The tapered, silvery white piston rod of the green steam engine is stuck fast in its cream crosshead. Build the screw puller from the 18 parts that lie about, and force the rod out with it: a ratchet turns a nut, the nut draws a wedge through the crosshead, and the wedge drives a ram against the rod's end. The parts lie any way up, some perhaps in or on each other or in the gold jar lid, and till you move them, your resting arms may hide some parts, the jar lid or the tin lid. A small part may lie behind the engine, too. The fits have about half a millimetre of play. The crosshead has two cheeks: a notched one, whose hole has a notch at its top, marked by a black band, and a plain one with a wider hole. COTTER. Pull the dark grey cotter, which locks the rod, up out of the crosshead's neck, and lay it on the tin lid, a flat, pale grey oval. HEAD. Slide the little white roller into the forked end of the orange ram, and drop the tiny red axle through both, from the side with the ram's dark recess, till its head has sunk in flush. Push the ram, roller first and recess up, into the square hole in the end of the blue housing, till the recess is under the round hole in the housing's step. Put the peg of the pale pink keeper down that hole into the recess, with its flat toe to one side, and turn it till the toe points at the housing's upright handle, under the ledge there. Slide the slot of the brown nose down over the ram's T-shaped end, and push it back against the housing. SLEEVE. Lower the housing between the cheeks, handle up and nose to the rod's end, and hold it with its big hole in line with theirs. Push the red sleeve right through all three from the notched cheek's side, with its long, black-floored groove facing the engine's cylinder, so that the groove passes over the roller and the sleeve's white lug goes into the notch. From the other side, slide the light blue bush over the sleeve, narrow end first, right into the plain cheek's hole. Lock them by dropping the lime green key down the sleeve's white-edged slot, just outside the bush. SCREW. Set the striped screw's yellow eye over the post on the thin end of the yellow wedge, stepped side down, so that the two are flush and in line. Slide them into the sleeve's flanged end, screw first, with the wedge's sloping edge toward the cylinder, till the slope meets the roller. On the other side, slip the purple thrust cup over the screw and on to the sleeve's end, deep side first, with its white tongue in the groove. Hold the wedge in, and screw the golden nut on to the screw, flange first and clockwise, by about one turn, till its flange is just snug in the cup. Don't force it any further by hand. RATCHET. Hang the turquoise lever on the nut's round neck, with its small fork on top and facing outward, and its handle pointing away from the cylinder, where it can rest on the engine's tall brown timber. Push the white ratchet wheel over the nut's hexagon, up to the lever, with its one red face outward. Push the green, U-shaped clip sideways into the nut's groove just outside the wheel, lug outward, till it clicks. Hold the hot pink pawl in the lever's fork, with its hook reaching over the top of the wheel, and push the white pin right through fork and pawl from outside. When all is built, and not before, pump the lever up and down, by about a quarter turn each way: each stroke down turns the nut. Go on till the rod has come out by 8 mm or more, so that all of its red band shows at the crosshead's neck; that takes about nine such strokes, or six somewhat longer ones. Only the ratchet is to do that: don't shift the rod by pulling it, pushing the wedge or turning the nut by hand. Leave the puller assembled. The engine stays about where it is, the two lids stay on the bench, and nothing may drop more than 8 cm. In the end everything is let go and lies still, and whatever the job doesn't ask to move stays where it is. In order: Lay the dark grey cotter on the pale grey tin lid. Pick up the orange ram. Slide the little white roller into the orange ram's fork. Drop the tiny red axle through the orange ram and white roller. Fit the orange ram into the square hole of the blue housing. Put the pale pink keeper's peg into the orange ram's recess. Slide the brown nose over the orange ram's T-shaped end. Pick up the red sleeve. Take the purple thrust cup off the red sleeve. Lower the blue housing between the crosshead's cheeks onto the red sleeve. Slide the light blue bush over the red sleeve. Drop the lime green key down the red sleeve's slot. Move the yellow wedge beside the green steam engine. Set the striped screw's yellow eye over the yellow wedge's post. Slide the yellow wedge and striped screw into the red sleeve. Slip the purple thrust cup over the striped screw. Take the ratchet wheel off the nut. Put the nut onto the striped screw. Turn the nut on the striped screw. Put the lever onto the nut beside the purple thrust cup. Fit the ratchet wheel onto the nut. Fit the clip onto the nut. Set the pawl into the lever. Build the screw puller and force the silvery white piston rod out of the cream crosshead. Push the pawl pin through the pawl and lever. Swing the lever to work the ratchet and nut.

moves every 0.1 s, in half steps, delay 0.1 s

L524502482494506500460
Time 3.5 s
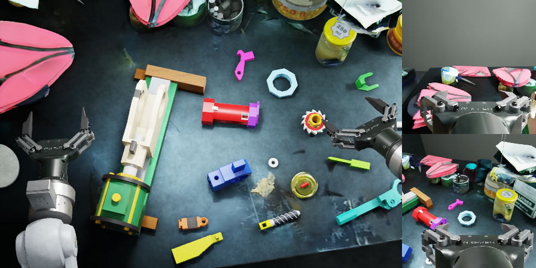C572 R575773360461558571589504546103e641725223 L431769359492526596600499508102e450763196

L547504462490512501460
L560500453488516501460e452474456
L543498467492512501460e445476467
L541496467494512503462
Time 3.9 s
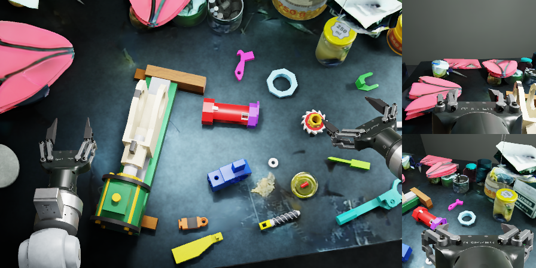C572 R575773360461558571589504546103e641725223 L440770351500533594600500500050e445759190

L556502458492512501474
L562502453490514499489
L545498468492510499500e468480479
L541498467492510501500e461478481
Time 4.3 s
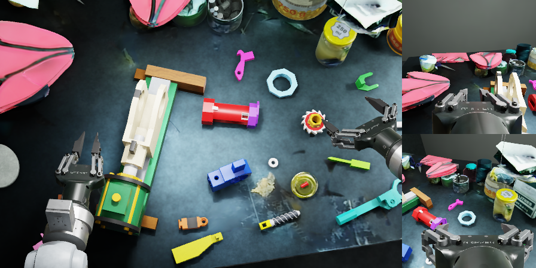C572 R575773360461558571589504546103e641725223 L449771344507539592600500493025e441756185

L549500460492512501500
L553500460492512499500
L545500468492510501500
L526498482496506502500e466484495
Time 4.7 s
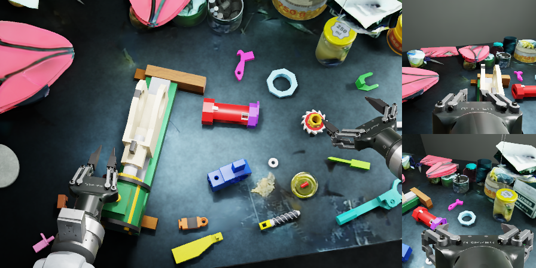C572 R575773360461558571589504546103e641725223 L458772337513545588599500485025e436752181

L519498486498506500500e458480497
L520500482496506502500
L522500482496506500500
L519498486496504500500
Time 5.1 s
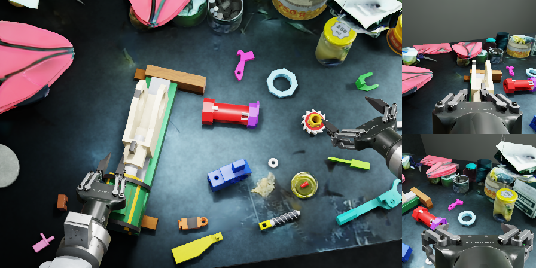C572 R575773360461558571589504546103e641725223 L462772333517547587598500481025e430749181

L515502489496504500500e461484505
L515498491e453480506
L511498491498504502500
L515498489
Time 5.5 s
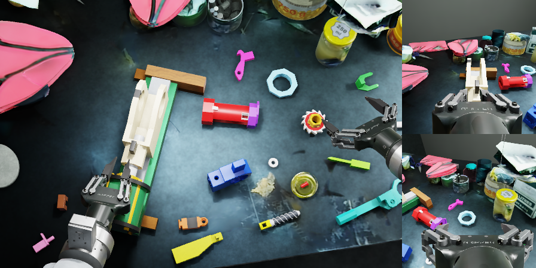C572 R575773360461558571589504546103e641725223 L465772331519549585598499479025e425747181

L511498493498504502500
L506500495e469484507
Le471486508
hold
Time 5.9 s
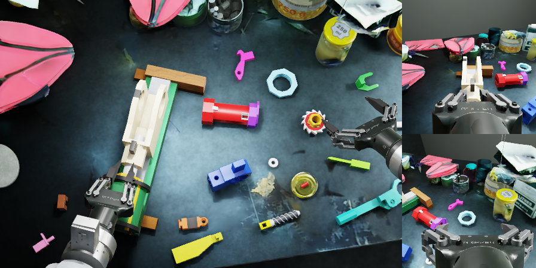C572 R575773360461558571589504546103e641725223 L467772330520551584597499477025e422746182

hold
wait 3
L506512525
L510524547
L506532545
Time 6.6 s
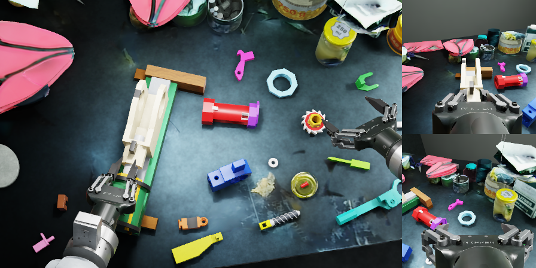C572 R575773360461558571589504546103e641725223 L468773333521550584597499476025e420746185

L505528533e474504544
L504522524e463494539
L502518520
L501514510
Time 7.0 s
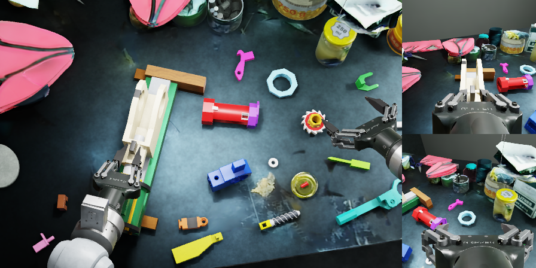C572 R575773360461558571589504546103e641725223 L470777340521550584597500476025e417749194

L498508504e492496505
L498504500500498498476e490494503
L498504500500498500476
L500506498498500500485
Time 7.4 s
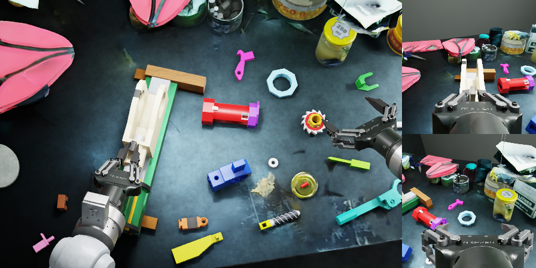C572 R575773360461558571589504546103e641725223 L469777341520550584597499477013e416749195

L500506498498500500491
L500506498498500500491
L500506498498500500491
L500492498
L500476498
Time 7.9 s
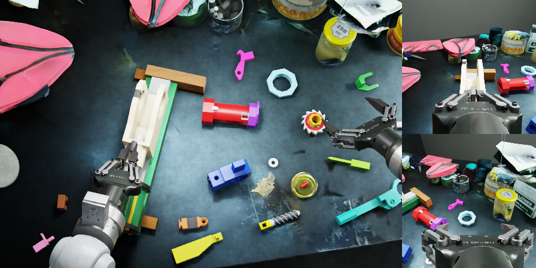C572 R575773360461558571589504546103e641725223 L469777341520550584597499477010e416749196

L500454500e470486518
L502430502e453476528
L503406506508502501491
L503400508508500501491
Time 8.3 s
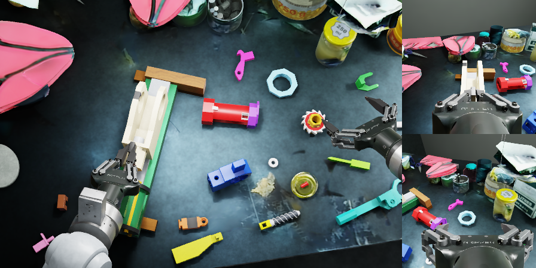C572 R575773360461558571589504546103e641725223 L469769340520552583597498477010e409745200

L504438504e449464534
L504470504506502500491
L504492502
L500492502
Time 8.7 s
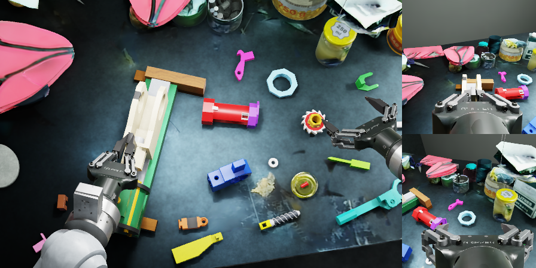C572 R575773360461558571589504546103e641725223 L469762340521551584597499477010e402740205

L500492502
L500492502
L500494502
L500494502
hold
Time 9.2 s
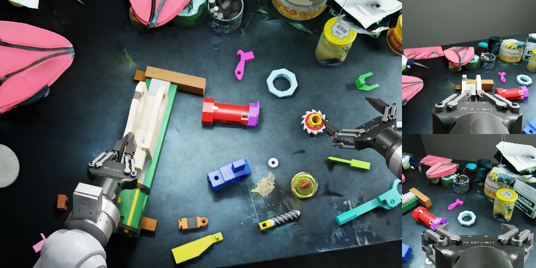C572 R575773360461558571589504546103e641725223 L469761340521551584597498477010e402740205

hold
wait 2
L478496498495516518491
L458494497489530533491
L436498501490536543491
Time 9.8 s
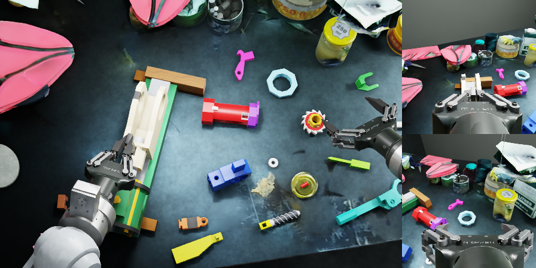C572 R575773360461558571589504546103e641725223 L466760340524556580594508466010e393728209

L436514497489536541491e418336547
L428522498487534541491e445358538
L424526498487534541491
L422530498487534541491
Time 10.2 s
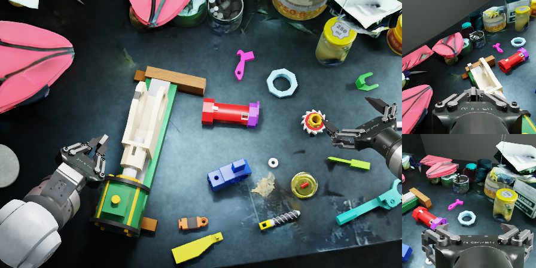C572 R575773360461558571589504546103e641725223 L454763339526569567575530441010e378700218

L422534498487534541491
L422536498487534541491
L422538498487532539491
L424540498487532537491
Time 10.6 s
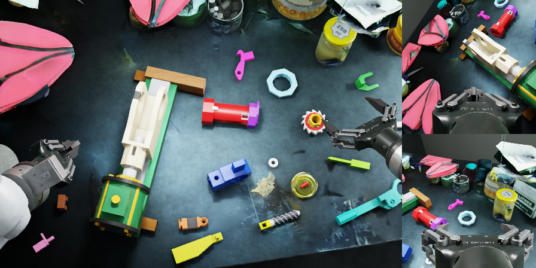C572 R575773360461558571589504546103e641725223 L440769338520580556549542423010e377692221

L424542496487534539491
L424544498487534539491
L428544498487534539491
L428548496485534539492
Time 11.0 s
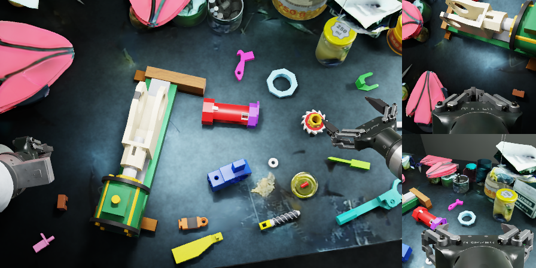C572 R575773360461558571589504546103e641725223 L425777337508589545514544411010e377692226

L428548494485534539492
L426550494487534539491
L428552494487534537491
L432556492485534537491
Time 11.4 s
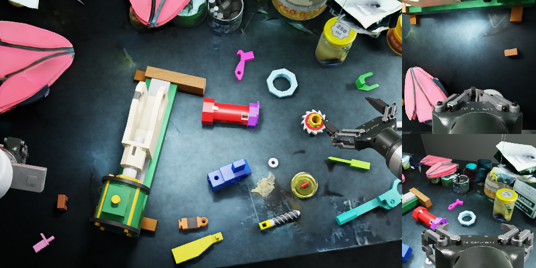C572 R575773360461558571589504546103e641725223 L409787337490593536474532409010e377693232

L432558494487534539491
L438560493487534539491
L443562491487532537491
L457556490488526529491
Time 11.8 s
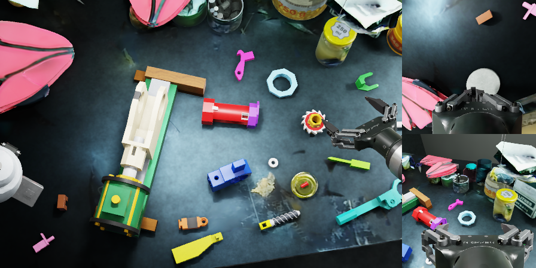C572 R575773360461558571589504546103e641725223 L397796337475591533447516417010e378695236

L467548491490520525491
L482528497495512514491
L495514494
L496502498
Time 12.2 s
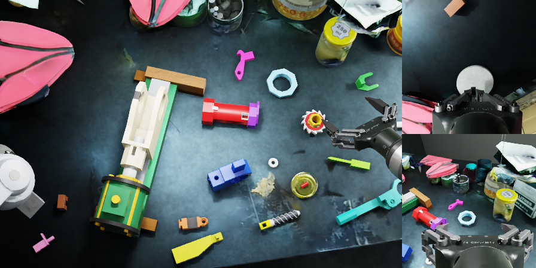C572 R575773360461558571589504546103e641725223 L393804336466588532436504424010e379697240

L496502498
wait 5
L504520496
L507536493496500498491
L509540491
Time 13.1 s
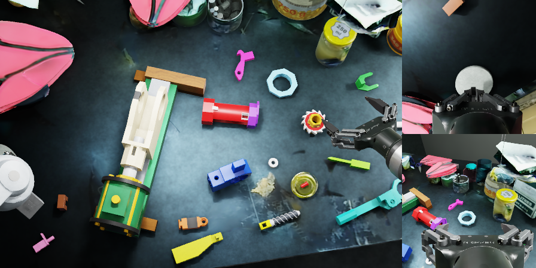C572 R575773360461558571589504546103e641725223 L393807335467589531436503423010e379698240

L502532496
L502524498
L500516498
L500506502
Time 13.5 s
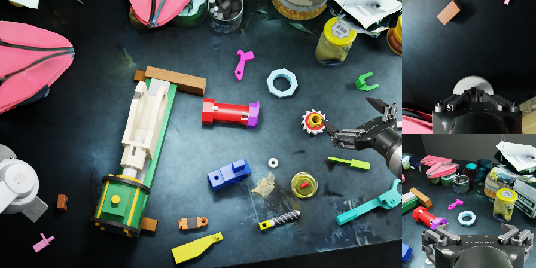C572 R575773360461558571589504546103e641725223 L393812334467589531436503423010e380700242

hold
L502502502500500500514
L502500502500500500513
L502500500500500500511
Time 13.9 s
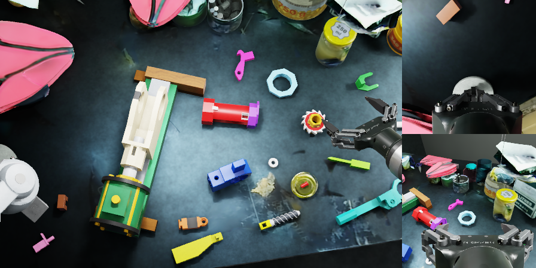C572 R575773360461558571589504546103e641725223 L393813334467589531436503423018e380700242

hold
hold
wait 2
L509480493
L517458485
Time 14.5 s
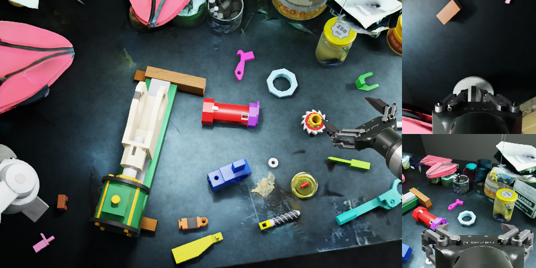C572 R575773360461558571589504546103e641725223 L393812334467589530436502423021e380700241

L529428492500508500516
L540412497500516500516
L559400519498536500512
L572398532496554502500
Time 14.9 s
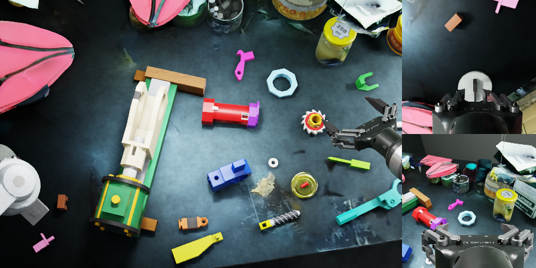C572 R575773360461558571589504546103e641725223 L401796332471590532426500432036e378695237

L578404533498558502500
L583416519496558502500
L588428507496558502500
L590434505496558502500e498492496
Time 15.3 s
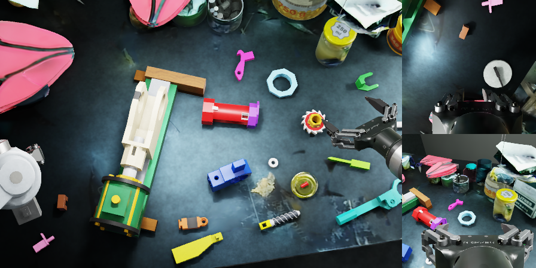C572 R575773360461558571589504546103e641725223 L417779337485591539405497469037e377690236

L591444496496558502500
L593450494496558502500
L596460486496558502500
L596466486496560502500
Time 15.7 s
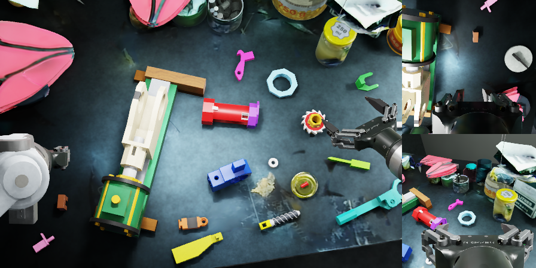C572 R575773360461558571589504546103e641725223 L434770335498592539400495506037e378686237

L592478476494560503500e514354553
L589484469494562505500e527348560
L590494461494564505500e533378559
L584506461494560505500
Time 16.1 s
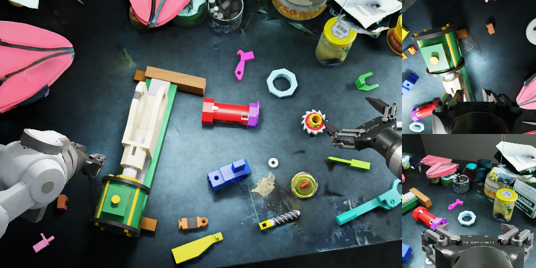C572 R575773360461558571589504546103e641725223 L456766331514593533415495552037e382665249

L584522457492558505500
L588532455492558503500e542460572
L585552449492558503500e551462583
L576564450494556503500
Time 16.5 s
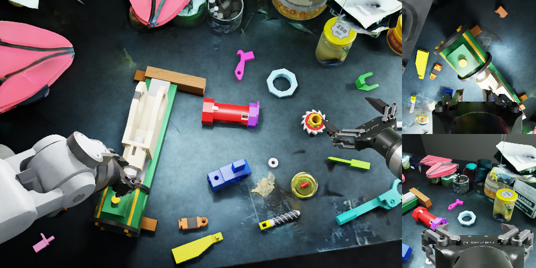C572 R575773360461558571589504546103e641725223 L473771323523595522441496580037e388657261

L562576449494546503500
L552578454494538501500e565494584
L537574461494530501500e564492574
L520568472498524504500
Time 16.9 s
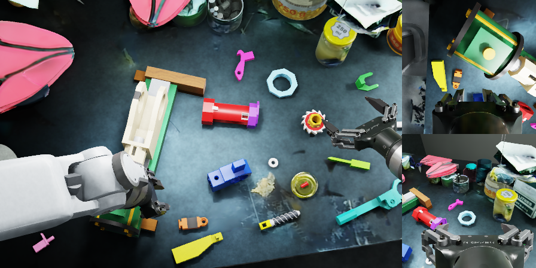C572 R575773360461558571589504546103e641725223 L487787312527596509473499596037e400656278

L514562477498518502500
L514556477498514502500
L512554481498512502500e539518539
L514554479498514502500e541518540
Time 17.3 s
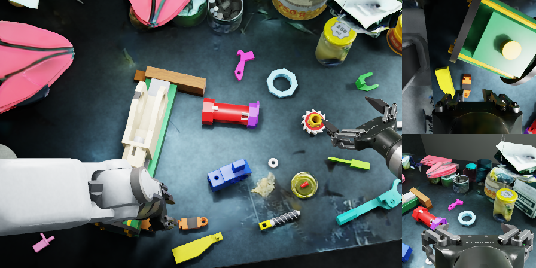C572 R575773360461558571589504546103e641725223 L490798308527596505483500599037e407659286

L503532490500508502500
L498512500
L498500506
L498500504
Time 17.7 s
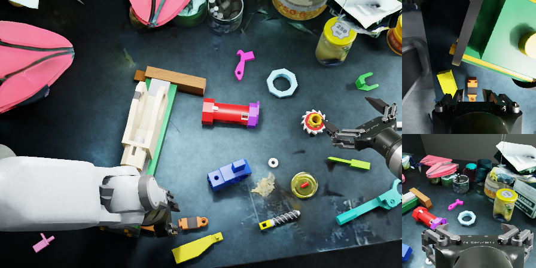C572 R575773360461558571589504546103e641725223 L492803305526596503488500599037e412662291

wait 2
L502520502
L508536503
L510538499
L506524500
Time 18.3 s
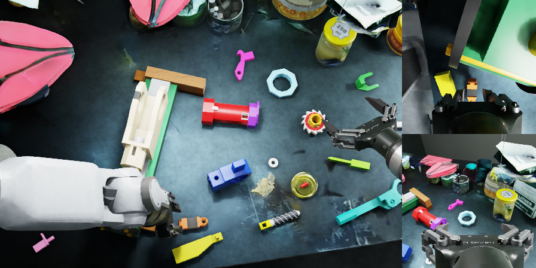C572 R575773360461558571589504546103e641725223 L492807306526596503487500599037e413665292

L504518502
L506518502
L506518500
L506514500
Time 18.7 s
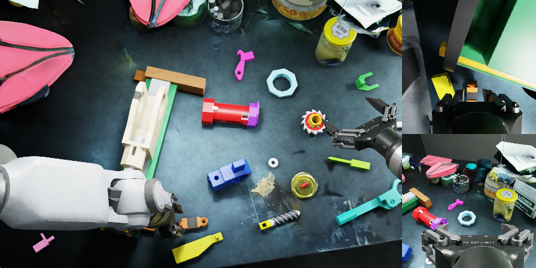C572 R575773360461558571589504546103e641725223 L493811306526596503487500599037e414668294

L504514502
L506514502
L506514500
L504510500
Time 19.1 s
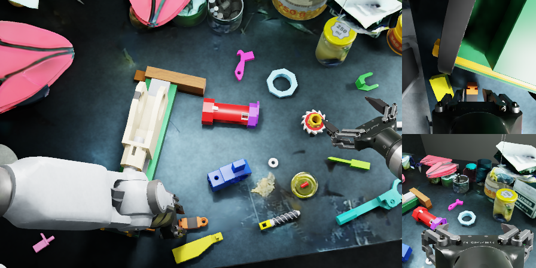C572 R575773360461558571589504546103e641725223 L494814306526596503487500599037e415671295

L502504500
hold
L502500500500500500463
L502500500500500500463
